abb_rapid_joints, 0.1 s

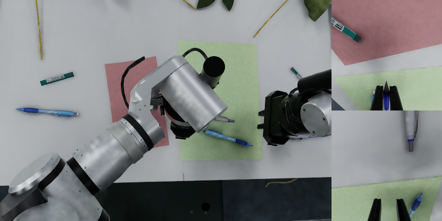R joints -12 -23 16 -103 -24 85 31, 240 -193 43, 1 10 -99, -99 11 0, 22. L joints -35 14 -42 -88 26 80 -44, 251 0 47, -3 -20 -98, 99 -13 0, 9. Camera 142 201 860, 14 -19 -97, -1 -98 19
T_ROB_R: MoveAbsJ [-12.1,-22.9,16.2,-103.1,-24.2,84.7,30.8], vmax, fine, tool0;
T_ROB_R: g_MoveTo 22.1;
T_ROB_L: MoveAbsJ [-34.6,14.2,-41.8,-88.3,26.2,79.9,-44.1], vmax, fine, tool0;
T_ROB_L: g_MoveTo 9.3;

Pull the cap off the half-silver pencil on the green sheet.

T_ROB_R: g_MoveTo 21.9;
T_ROB_L: MoveAbsJ [-35.6,13.4,-42.5,-86.7,26.1,79.4,-44.6], vmax, fine, tool0;
T_ROB_L: g_MoveTo 6.4;
